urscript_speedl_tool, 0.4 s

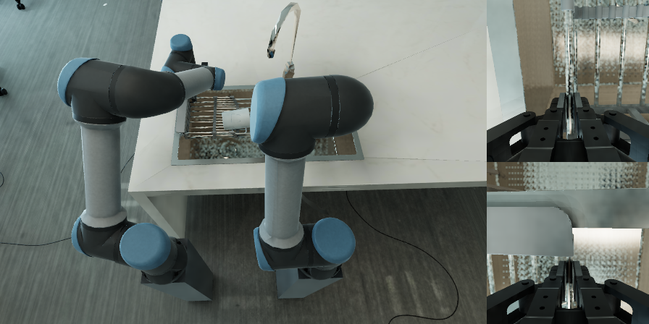R 57 997 696, 0 99 13, 2 13 -99, 7. L -235 985 878, 0 100 1, 1 1 -100, 7. Camera 989, -2 87 49, 100 2 0

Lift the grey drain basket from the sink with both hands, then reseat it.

speedl(in_tool([0.000, 0.000, 0.000, 0.00, 0.00, 0.00]), a=5) # right
rq_move(176) # right
speedl(in_tool([-0.001, 0.001, 0.000, 0.00, 0.00, 0.00]), a=5) # left
rq_move(184) # left
